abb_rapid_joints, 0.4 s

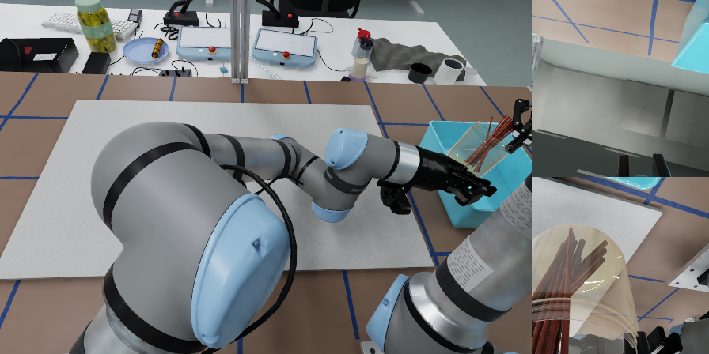R joints 43 -70 77 -52 -79 16, 420 -555 279, -34 63 -70, -91 -39 9, 4. L joints -137 -144 -73 19 40 181, 341 -477 246, -14 -97 -22, 97 -9 -22, 18. Camera 4 2 711, 61 -9 -79, -5 -100 7
T_ROB_R: MoveAbsJ [42.8,-70.3,77.4,-51.6,-79.2,16.4], vmax, fine, tool0;
T_ROB_R: g_MoveTo 4.0;
T_ROB_L: MoveAbsJ [-136.6,-144.1,-72.9,18.8,40.4,180.9], vmax, fine, tool0;
T_ROB_L: g_MoveTo 17.8;

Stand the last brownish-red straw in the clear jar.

T_ROB_R: MoveAbsJ [41.6,-65.6,71.2,-58.3,-76.4,24.7], vmax, fine, tool0;
T_ROB_R: g_MoveTo 0.0;
T_ROB_L: g_MoveTo 17.5;
